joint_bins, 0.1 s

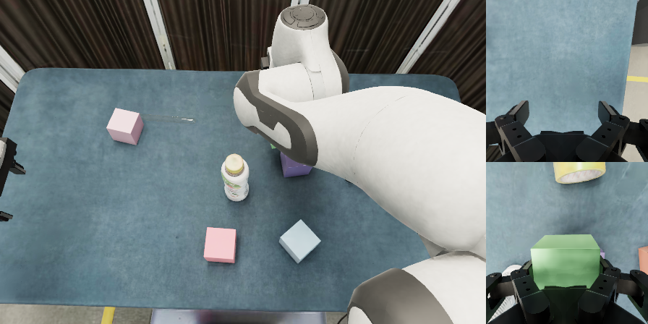R joints 10 22 3 -110 -3 131 -41, 605 -115 159, -1 -2 -100, 19 -98 2, 68. L joints 8 -18 16 -145 6 128 65, 387 430 246, -1 0 -100, -100 -1 1, 85. Camera 206 -26 869, 38 1 -92, 2 -100 0

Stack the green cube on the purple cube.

126 128 128 122 128 134 125 84 128 128 128 128 128 128 128 255
